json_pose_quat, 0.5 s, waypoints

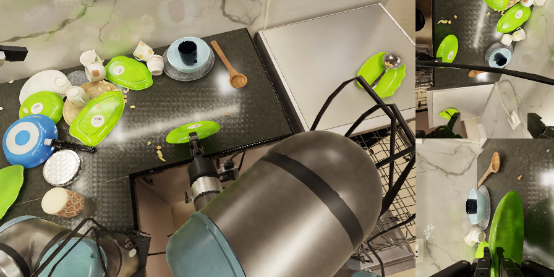R 359 103 138, 88 33 -34, -32 -12 -94, 11. L 320 302 560, 61 -39 -69, 76 55 36, 88. Camera 77 -10 771, 41 10 -91, 11 -99 -6
{"right": {"position": [0.359, 0.103, 0.138], "rotation": [0.471, -0.675, 0.466, -0.325], "gripper": 0.011}, "left": {"position": [0.320, 0.302, 0.560], "rotation": [0.394, 0.477, 0.786, -0.012], "gripper": 0.088}}

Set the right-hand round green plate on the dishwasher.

{"right": {"position": [0.363, 0.097, 0.230], "gripper": 0.000}}
